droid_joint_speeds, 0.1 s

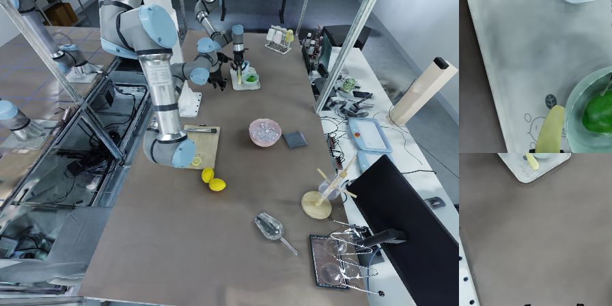R joints 25 -74 137 -91 104 11, 295 -155 277, 13 31 -94, 92 -39 -1, 44. L joints -36 -100 -106 -122 -115 -161, 408 273 95, 9 -27 -96, 100 2 9, 23. Camera 418 -1145 1008, -3 58 -81, 100 7 1

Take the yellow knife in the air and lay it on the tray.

[0.00, 0.00, 0.00, 0.00, 0.00, 0.00, 0.50, -0.02, 0.41, -0.19, -0.30, 0.11, -0.28, 1.00]
